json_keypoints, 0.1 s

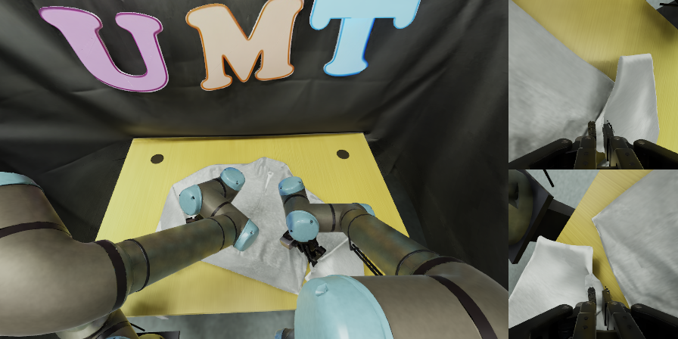R 264 -238 52, -44 -29 -85, 64 57 -52, 9. L 373 171 55, -19 49 -85, -21 83 52, 11. Camera 15 -21 901, 61 -3 -79, -4 -100 1
{"right": {"points": [317.2, -203.2, 154.4, 255.3, -246.1, 59.9, 273.5, -229.7, 44.9]}, "left": {"points": [396.7, 112.9, 156.8, 370.1, 184.1, 62.7, 376.6, 158.7, 46.6]}}

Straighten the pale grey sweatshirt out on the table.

{"right": {"points": [316.6, -202.1, 152.3, 258.1, -242.6, 55.2, 270.9, -231.2, 44.8]}, "left": {"points": [395.8, 111.8, 154.7, 371.0, 178.7, 57.7, 375.3, 162.2, 47.3]}}
